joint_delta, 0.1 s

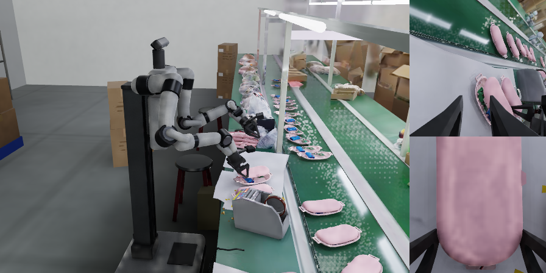R joints -7 46 -32 -118 49 56 16, 465 -135 62, 42 23 -88, 47 -88 0, 82. L joints 12 -1 19 -124 36 79 -22, 539 131 167, 63 -66 -41, -17 -63 76, 27. Torso joints 683. Base. Camera 478 -1765 842, -12 93 -34, 99 12 0

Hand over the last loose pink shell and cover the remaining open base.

R500498500503495502494459 L500500500500499499500501 B500500500
